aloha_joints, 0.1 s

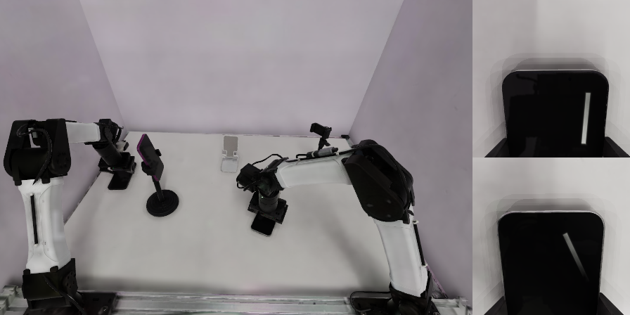R joints 51 123 84 -47 15 75, 291 -108 14, 24 -10 -97, -42 -91 0, 71. L joints 8 129 95 -40 2 4, 484 461 17, 27 1 -96, 5 -100 0, 72. Camera -171 3 672, 75 0 -66, 1 -100 2
[0.139, 2.253, 1.660, -0.707, 0.026, 0.073, 0.76, 0.886, 2.140, 1.467, -0.821, 0.260, 1.307, 0.75]

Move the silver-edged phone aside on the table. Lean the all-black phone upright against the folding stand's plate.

[0.139, 2.248, 1.666, -0.717, 0.027, 0.073, 0.33, 0.887, 2.132, 1.472, -0.831, 0.261, 1.307, 0.31]
